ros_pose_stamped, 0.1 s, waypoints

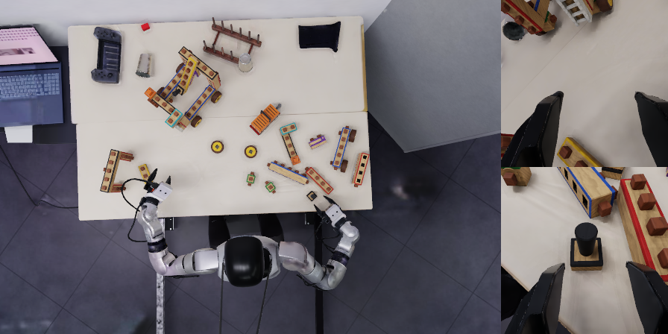R 143 -296 44, 70 51 -51, 60 -80 1, 47. L 302 303 124, 82 -26 -51, -53 -69 -49, 53. Camera 240 -24 1505, 5 -1 -100, -9 -100 0
right_pose: {position: {x: 0.1433, y: -0.2963, z: 0.0441}, orientation: {x: -0.823, y: -0.276, z: -0.473, w: 0.150}}
right_gripper: {position: 0.0471}
left_pose: {position: {x: 0.3015, y: 0.3025, z: 0.1241}, orientation: {x: -0.780, y: 0.385, z: -0.488, w: 0.074}}
left_gripper: {position: 0.0527}

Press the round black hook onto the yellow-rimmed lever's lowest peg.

right_pose: {position: {x: 0.1373, y: -0.2930, z: 0.0334}, orientation: {x: -0.821, y: -0.276, z: -0.474, w: 0.156}}
right_gripper: {position: 0.0461}
left_pose: {position: {x: 0.2975, y: 0.3293, z: 0.1095}, orientation: {x: -0.830, y: 0.281, z: -0.476, w: 0.073}}
left_gripper: {position: 0.0520}
